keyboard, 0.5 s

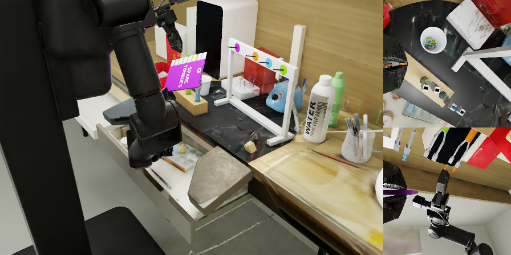R -97 587 1241, 8 -57 81, -72 -60 -35, 7. L -57 517 1477, 37 92 -14, -34 -1 -94, 4. Camera 737, -1 52 85, 100 1 0

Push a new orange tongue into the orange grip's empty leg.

R> x7 L> a2 f8 x4
